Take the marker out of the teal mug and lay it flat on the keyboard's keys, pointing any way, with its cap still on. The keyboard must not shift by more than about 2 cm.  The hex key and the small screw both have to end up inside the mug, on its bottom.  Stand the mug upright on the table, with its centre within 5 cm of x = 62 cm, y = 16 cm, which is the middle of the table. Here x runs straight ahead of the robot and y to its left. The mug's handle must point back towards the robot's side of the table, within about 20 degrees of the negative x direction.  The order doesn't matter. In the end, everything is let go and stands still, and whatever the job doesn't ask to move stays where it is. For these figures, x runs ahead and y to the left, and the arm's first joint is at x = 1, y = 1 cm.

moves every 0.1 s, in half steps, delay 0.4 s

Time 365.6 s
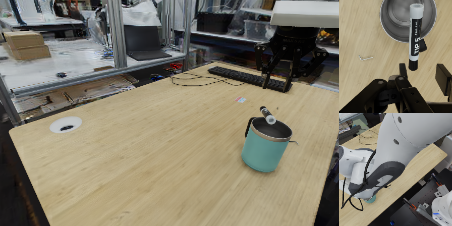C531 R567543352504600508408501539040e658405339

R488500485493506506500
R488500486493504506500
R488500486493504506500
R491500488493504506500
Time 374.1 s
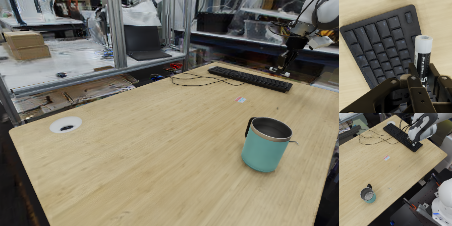C531 R640569469491598515418501442017e681423387

R484540510503492503490
R488530509502492501490
R492524510502494501490
R495514512504494499490
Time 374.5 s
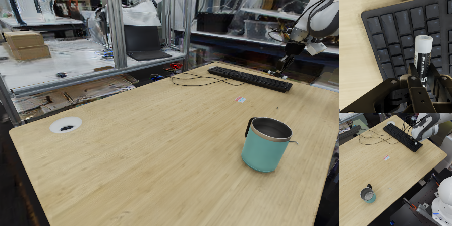C531 R643576476488598515422500438017e685430394

R497510511504494499490e484508504
R496504509504494499490
R496504509504494499490
R498502509
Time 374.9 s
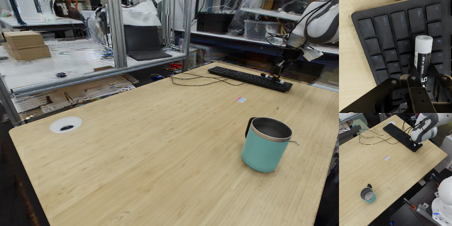C531 R641581476487598514422499437017e685435397

R498502509
R498502509
R498502509
R498502509
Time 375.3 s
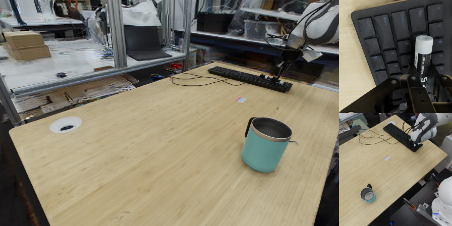C531 R641582476488598515423500436017e685435397

R498502509
R498500509502498501515
R498500509502498501515
R498500509502498501515
R498502507502498501507
R496494501
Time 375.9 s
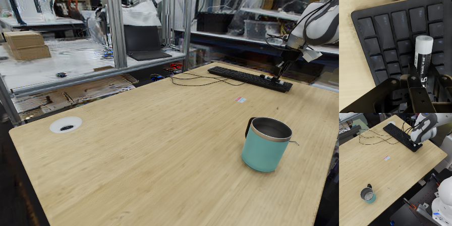C531 R641582476488598515423500436017e684435397

R496486499
R495476487498500499500
R492466475
R482458447495500497500
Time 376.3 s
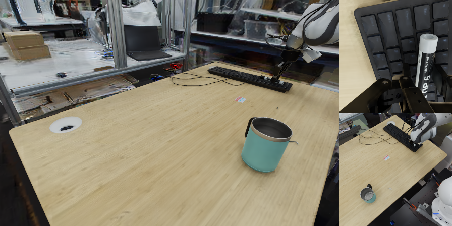C531 R641582477487598516423500436032e684436397

R475452418492500494500
R462454375490502492494
R456458344487504489494
R452468316484506487500
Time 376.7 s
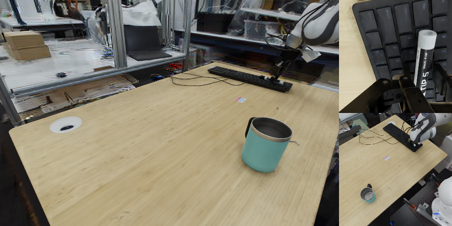C531 R640581477487598516424500435032e683435397

R449476298483506484500
R453480297483506484500
R456480301485506483500
R465484319486506485500
